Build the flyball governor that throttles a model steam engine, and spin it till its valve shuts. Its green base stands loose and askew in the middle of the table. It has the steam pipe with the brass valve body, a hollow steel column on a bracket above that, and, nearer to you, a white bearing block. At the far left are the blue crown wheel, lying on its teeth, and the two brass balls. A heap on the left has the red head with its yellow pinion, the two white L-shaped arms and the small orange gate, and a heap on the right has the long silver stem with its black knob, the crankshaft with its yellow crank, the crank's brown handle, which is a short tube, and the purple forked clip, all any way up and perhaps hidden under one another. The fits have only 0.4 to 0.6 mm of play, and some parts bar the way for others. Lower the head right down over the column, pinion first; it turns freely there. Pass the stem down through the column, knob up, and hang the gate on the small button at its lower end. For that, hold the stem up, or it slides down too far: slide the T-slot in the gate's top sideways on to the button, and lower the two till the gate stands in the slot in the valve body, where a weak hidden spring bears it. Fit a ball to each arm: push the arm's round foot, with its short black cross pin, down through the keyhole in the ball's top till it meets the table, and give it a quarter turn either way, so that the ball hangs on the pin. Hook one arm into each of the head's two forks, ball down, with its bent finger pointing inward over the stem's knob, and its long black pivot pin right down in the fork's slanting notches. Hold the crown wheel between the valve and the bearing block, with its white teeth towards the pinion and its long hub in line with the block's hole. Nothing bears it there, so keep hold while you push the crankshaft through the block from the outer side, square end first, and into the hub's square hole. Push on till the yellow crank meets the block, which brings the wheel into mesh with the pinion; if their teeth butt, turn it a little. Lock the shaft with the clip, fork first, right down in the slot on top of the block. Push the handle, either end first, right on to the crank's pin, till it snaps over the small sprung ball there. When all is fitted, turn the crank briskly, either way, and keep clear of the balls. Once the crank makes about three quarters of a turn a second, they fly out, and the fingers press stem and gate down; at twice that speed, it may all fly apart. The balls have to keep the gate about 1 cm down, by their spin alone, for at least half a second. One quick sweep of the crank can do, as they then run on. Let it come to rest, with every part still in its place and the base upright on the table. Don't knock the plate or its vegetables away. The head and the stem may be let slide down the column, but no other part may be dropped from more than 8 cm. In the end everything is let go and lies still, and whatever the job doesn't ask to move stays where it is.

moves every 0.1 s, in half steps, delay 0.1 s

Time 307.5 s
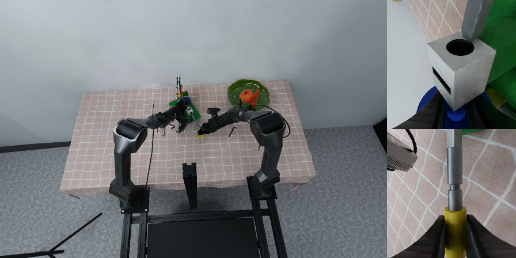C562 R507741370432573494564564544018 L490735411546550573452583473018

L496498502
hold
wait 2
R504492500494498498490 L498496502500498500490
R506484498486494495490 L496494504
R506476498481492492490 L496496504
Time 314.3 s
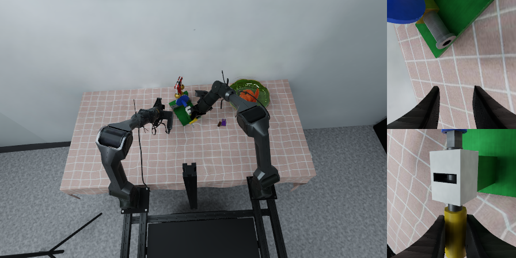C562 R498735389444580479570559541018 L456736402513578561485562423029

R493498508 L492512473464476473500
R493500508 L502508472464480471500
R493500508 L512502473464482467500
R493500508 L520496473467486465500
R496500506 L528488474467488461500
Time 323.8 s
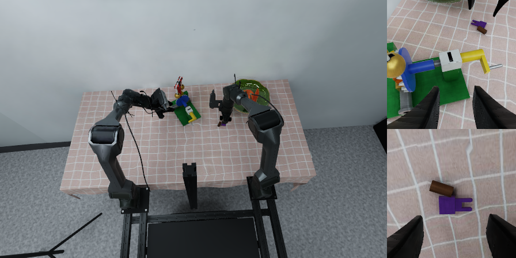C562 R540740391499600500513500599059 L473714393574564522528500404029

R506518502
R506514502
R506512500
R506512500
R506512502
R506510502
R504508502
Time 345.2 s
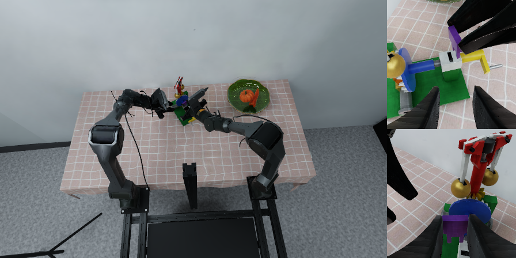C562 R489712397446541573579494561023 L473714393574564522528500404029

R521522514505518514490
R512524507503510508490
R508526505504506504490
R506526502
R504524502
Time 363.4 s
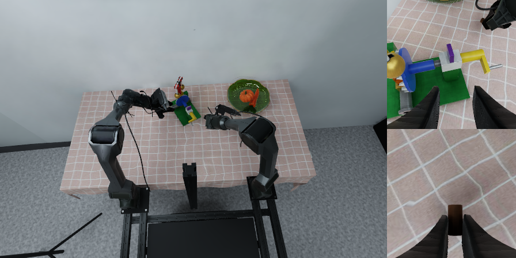C562 R533741386522587545589501454013 L473714393574564522528500404029

R496468494
R496484496
R496488498
R496488500
R496488500
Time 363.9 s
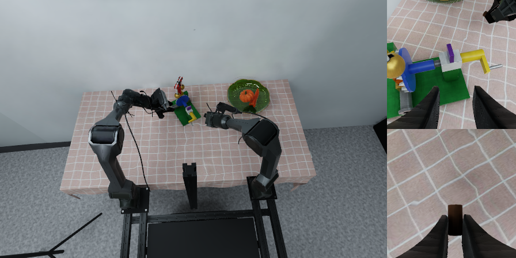C562 R533738386523587545589501454013 L473714393574564522528500404029

R496490500
R496494500
hold
hold
hold
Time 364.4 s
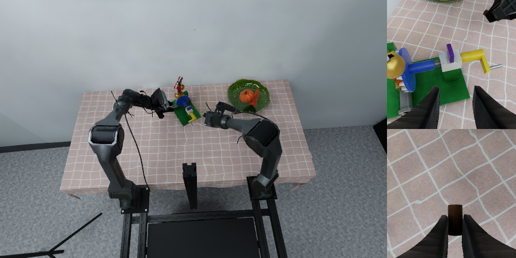C562 R533737386522586545589501454013 L473714393574564522528500404029

hold
R494474498500492500490
R486446495500486500490
R473454490498472498490
R461478485498464498490
R455502481498456496490
R449512480498454498490
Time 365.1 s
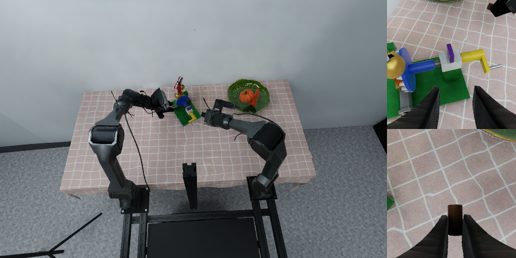C562 R528730384516586548595499470013 L473714393574564522528500404029

R448516478498452500490
R448514478500450498490
R450514476500450498490
R450512474502450498490
R450512472502450498490
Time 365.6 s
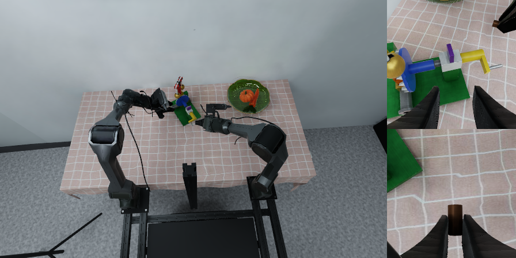C562 R518732379502587549600497502013 L473714393574564522528500404029

R450512470502450498490
R450512466502450498490
R451510464504450500490
R466508475502466500490
R468506477502468500490
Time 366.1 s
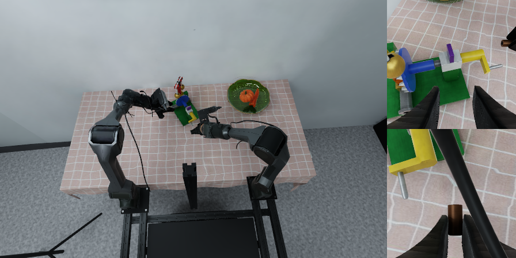C562 R509734373488587548595495532013 L473714393574564522528500404029

R470506478502470500490
R470508476502470500490
R477508482502478502490
R480506494502484502490
R482504503502488502490
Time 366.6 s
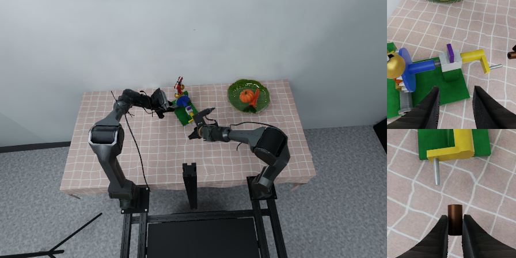C562 R505734370481586547589494545013 L473714393574564522528500404029

R481504509500490502490
R479504510500492502490
R477506512500492502490
R481508513500494502490
R487510509
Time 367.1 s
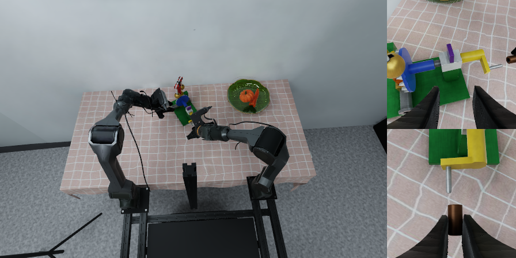C562 R502733371479586547586493551013 L473714393574564522528500404029

R492510505
R494510504
R494510504
R494508504
R496506504
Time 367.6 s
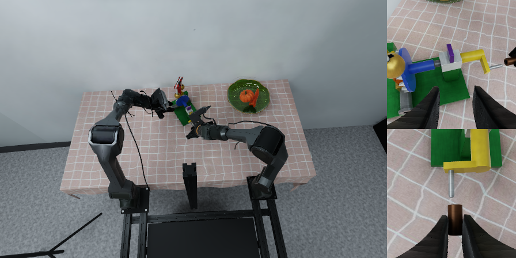C562 R502734372479586547586494551013 L473714393574564522528500404029

R498504502
R498502502
hold
hold
hold
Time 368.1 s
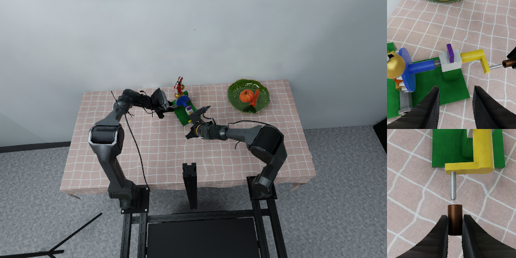C562 R501734372477586546586495552013 L473714393574564522528500404029

hold
hold
R498498498
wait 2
R498500496
R498500496
R498500496
R498500496
R500500498
R500500500
hold
R500500502
hold
R502500502
R502502504502500500490
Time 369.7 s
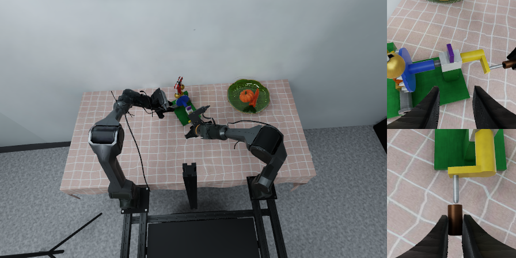C562 R500734372477586546586495551013 L473714393574564522528500404029

R502502504
R500500504
R502502504
R502502504
R500500506
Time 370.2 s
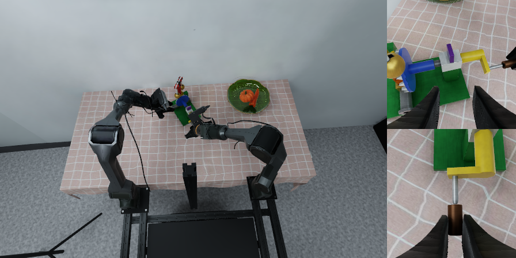C562 R500734372477585547586495551013 L473714393574564522528500404029

R500500506
R498500506
R497500508
R497500510
R497498510
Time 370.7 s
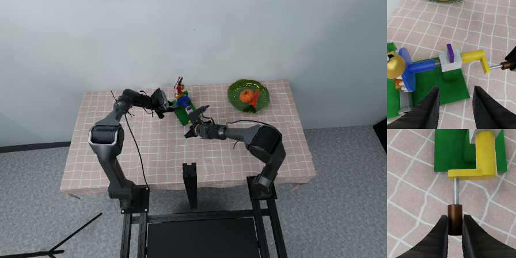C562 R499735373477585547586495551013 L473714393574564522528500404029

R497498512
R497498510
R500498506
R500498504
R500498504
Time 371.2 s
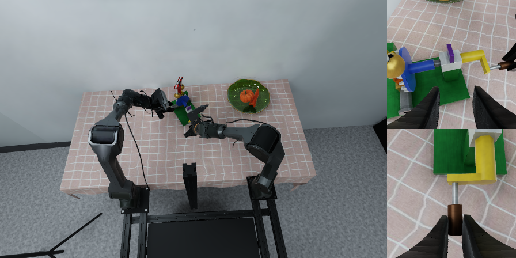C562 R499735374478586547586494551013 L473714393574564522528500404029

R500498504
hold
hold
hold
hold
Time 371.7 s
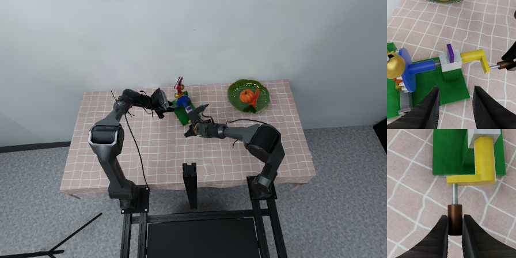C562 R499734375478585547586494551013 L473714393574564522528500404029

R496500504
R493498508
R493500512
R493500512
R493500512
R493498513
R491496517
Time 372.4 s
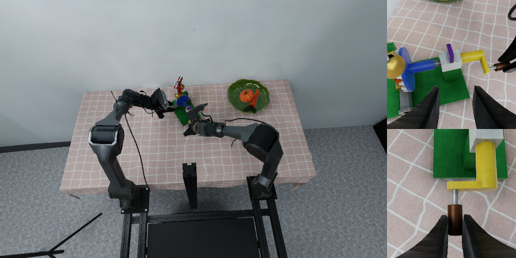C562 R498735376478586546586494551013 L473714393574564522528500404029

R490494519
R491496515
R493496513
R495498510
R498498506
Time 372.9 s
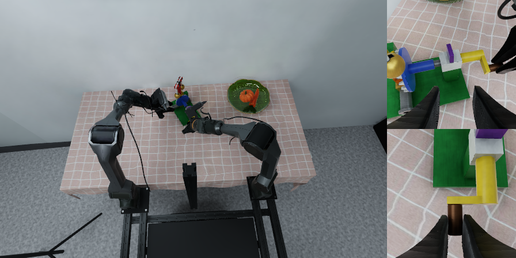C562 R496735379477586546586495551013 L473714393574564522528500404029

R498498504
R498496504
R498496504
R498496504
R498496504
R498496504
R498496504
R498496504
R498496504
R498496502
R498496502
R500504502
R502510504
R504514502
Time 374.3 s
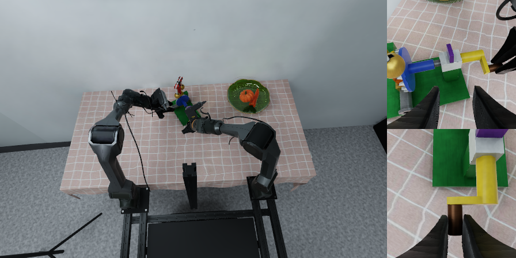C562 R497735379478586546586494551013 L473714393574564522528500404029

R504514502
R502510502
R502508502
R502506502
R502506502
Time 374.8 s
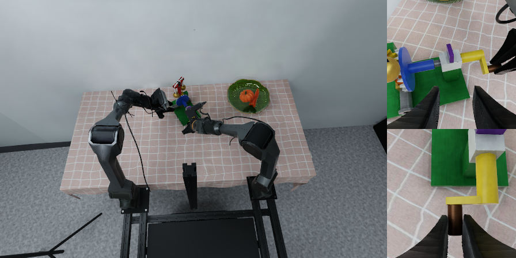C562 R497736379479586547586494551013 L473714393574564522528500404029

R502506502
R500504502
hold
hold
hold
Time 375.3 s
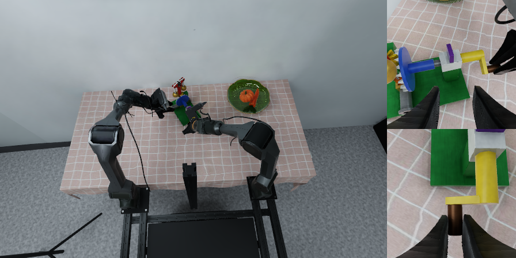C562 R497737379478586546586494551013 L473714393574564522528500404029

hold
hold
R500500500500500500540 L486524503495492510500
R500500500500500500540 L469548508490484521500
R496508474494492506540 L455566511486478529500
R494520441485486511540 L447576510483474533500
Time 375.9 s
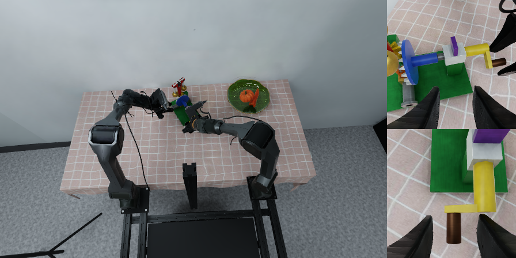C562 R496736381475585547585495553056 L470718394567570524534500406029

R494524417482480521540 L441578512485472533500
R493518407482480527525 L439576511487472533500
R492506417491484535508 L439572511492472531500
R493496431499486540500 L437570513494472532500
R491494461507496537500 L435564517498472532500
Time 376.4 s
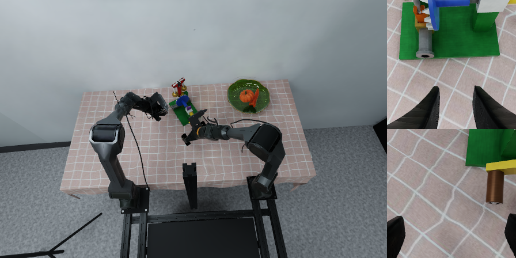C562 R494739366453581536575516564095 L458732396546584529550502413029

R497494488512502525500 L455544513498480524500
R499494512520510522500 L453542512500480524500
R505500537527516516500 L446542518504478526500
R508508551533518511500 L434548523508474531500
R521518560536522501500 L429544535518472531500
